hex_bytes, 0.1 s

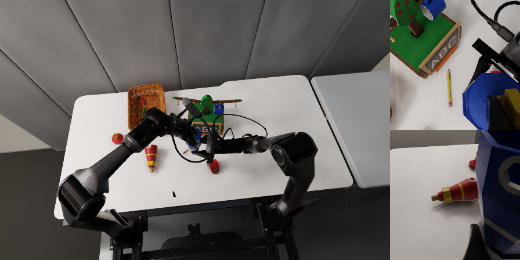R -9 835 359, -93 35 13, 14 0 99, 43. L -17 692 359, 42 85 31, 60 -1 -80, 14. Camera 982, -1 88 47, 100 1 0

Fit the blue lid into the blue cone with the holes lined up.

7F67EC8058067F37FCB367DE80281D8097FC808FFF
